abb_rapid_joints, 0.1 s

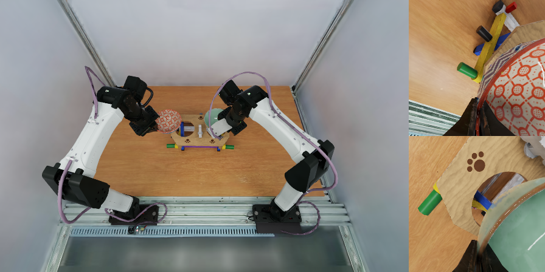R joints 36 100 102 -77 0 -94, 303 -88 224, 21 16 -96, 74 62 27, 4. L joints -14 87 93 -81 12 -55, 286 197 251, 19 -26 -95, 60 -73 32, 3. Camera -107 4 858, 51 0 -86, 0 -100 0
T_ROB_R: MoveAbsJ [36.2,99.7,102.1,-76.8,-0.1,-94.4], vmax, fine, tool0;
T_ROB_R: g_MoveTo 3.7;
T_ROB_L: MoveAbsJ [-14.2,86.7,93.0,-81.5,11.8,-55.4], vmax, fine, tool0;
T_ROB_L: g_MoveTo 2.8;

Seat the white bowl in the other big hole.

T_ROB_R: g_MoveTo 0.0;
T_ROB_L: MoveAbsJ [-18.0,92.8,103.1,-84.7,12.0,-53.8], vmax, fine, tool0;
T_ROB_L: g_MoveTo 0.0;
